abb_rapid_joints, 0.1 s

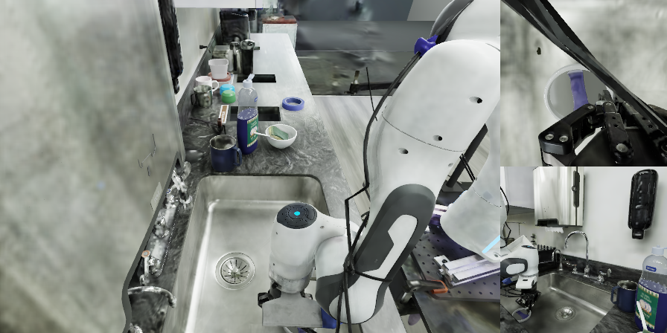R joints 25 44 -3 -122 30 166 82, 509 185 26, 0 10 -100, 100 1 0, 7. Camera 583 483 736, 2 -78 -62, -100 -3 0
MoveAbsJ [25.3,44.5,-3.1,-121.6,30.5,166.2,82.2], vmax, fine, tool0;
g_MoveTo 7.3;

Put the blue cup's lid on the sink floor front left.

g_MoveTo 23.8;
